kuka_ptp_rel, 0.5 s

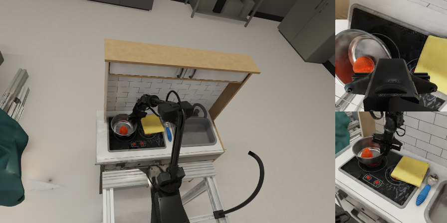R joints 9 25 19 18 49 -23, 310 87 57, -8 20 -98, 34 -92 -22, 7. Camera -203 248 854, 55 -33 -77, -19 -94 27

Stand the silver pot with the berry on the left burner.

PTP_REL {A1 -0.21, A2 1.63, A3 0.78, A4 0.65, A5 -2.27, A6 -1.14}
GRIP(0.0)
